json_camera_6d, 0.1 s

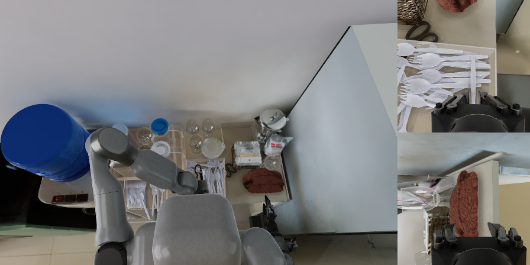R 317 329 1191, -2 -64 77, 2 77 64, 64. L 44 310 1238, 37 34 86, 10 91 -40, 18. Camera 1280, -1 -39 -92
{"right": {"position": [0.317, 0.329, 1.191], "rotation": [0.999, -0.032, 0.000, 0.024, 0.771, 0.637], "gripper": 0.064}, "left": {"position": [0.044, 0.310, 1.238], "rotation": [0.925, -0.237, -0.298, 0.102, 0.909, -0.405], "gripper": 0.018}}

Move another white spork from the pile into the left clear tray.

{"right": {"position": [0.317, 0.329, 1.191], "rotation": [0.999, -0.032, 0.000, 0.025, 0.771, 0.637], "gripper": 0.063}, "left": {"position": [0.043, 0.311, 1.241], "rotation": [0.925, -0.236, -0.298, 0.102, 0.909, -0.403], "gripper": 0.019}}
